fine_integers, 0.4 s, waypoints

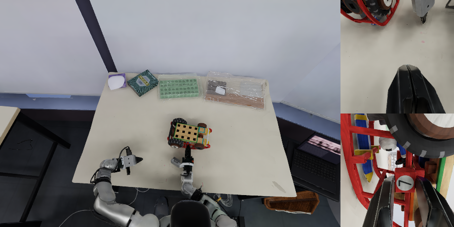R 380 -22 66, 100 -1 -1, 1 0 100, 22. L 291 223 111, 32 -78 -54, -95 -24 -22, 0. Camera 71 60 1021, 48 2 -88, 4 -100 0
37955,-2191,6623,12214,12071,11914,2197,29095,22265,11129,18311,-16153,11953,0

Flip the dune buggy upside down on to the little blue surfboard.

37727,-2352,6222,12526,12381,11678,3972,29107,22275,11133,18315,-16153,11956,0
